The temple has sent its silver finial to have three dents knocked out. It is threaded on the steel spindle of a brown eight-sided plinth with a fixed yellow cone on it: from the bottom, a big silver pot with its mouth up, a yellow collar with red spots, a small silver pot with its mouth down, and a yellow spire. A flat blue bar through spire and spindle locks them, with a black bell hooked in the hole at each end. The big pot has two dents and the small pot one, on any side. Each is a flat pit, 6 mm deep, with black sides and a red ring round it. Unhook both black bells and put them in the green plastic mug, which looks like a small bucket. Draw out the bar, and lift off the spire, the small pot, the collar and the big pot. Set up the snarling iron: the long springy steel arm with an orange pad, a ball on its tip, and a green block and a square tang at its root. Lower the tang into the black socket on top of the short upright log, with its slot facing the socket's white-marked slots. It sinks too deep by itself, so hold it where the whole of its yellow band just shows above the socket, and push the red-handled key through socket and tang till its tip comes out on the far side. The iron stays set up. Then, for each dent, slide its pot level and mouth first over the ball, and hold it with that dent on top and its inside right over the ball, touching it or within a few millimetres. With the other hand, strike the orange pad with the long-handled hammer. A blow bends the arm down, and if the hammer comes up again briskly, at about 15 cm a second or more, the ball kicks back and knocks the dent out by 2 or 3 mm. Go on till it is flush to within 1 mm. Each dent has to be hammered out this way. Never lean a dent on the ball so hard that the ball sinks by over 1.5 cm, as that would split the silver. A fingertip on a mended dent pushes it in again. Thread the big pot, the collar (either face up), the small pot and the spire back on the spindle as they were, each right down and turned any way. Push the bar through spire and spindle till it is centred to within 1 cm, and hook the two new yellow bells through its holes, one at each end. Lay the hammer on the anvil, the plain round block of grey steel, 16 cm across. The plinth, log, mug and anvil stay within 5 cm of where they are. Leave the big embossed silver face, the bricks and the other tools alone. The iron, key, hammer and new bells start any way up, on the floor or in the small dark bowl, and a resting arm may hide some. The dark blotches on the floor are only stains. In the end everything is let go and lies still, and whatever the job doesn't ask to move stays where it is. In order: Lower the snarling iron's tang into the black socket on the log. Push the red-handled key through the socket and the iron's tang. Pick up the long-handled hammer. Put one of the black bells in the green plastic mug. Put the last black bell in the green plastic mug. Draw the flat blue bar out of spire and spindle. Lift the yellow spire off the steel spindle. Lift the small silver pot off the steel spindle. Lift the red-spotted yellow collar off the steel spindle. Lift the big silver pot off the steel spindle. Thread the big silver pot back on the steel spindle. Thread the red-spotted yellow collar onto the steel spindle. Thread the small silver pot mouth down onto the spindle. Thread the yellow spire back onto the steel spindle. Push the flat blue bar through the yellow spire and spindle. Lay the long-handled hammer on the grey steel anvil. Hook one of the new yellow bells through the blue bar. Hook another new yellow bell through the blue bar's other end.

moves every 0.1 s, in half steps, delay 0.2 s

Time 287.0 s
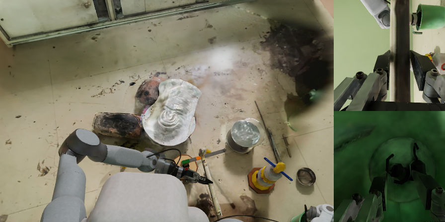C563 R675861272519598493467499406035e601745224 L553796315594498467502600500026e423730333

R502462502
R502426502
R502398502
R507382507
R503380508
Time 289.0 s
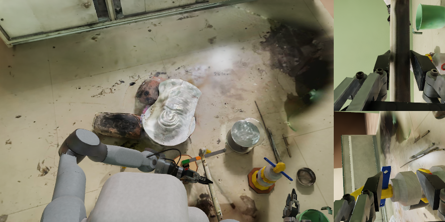C563 R642808310537519591496598482047e554747191 L553796315594498467502600500026e423730333

R474510521520498498500
R491506507510500499500e519502508
R496506502e520494498
R498506498
R498506498
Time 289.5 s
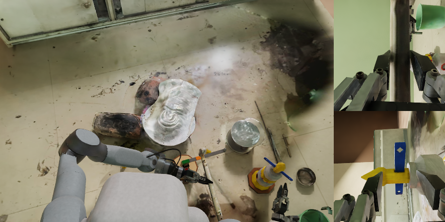C563 R636807315536500593500600500047e557751195 L553796315594498467502600500026e423730333

R498504498
R498504498
hold
hold
hold
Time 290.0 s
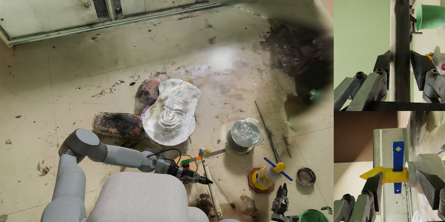C563 R636807315536500593500600500047e558750195 L553796315594498467502600500026e422730333

hold
R508500513500502500483 L484500504
R513500529500502500483 L467500510
R517498544500502500488e530508519 L436502519
R520496552e537508522 L416500526e439486491
R511500547 L407502529e434484487
R511500539 L411498530
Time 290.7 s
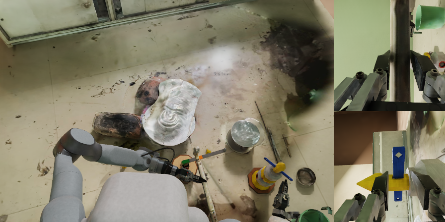C563 R639807322538501593500600499031e561752198 L541796317594499466501600500026e415728332

R508500519 L414496526
R503498508 L410500526
R500500502500500502469e518492496 L430502522
R500500502500500502469e520490496 L450504520
R503500494500498498480 L477500511
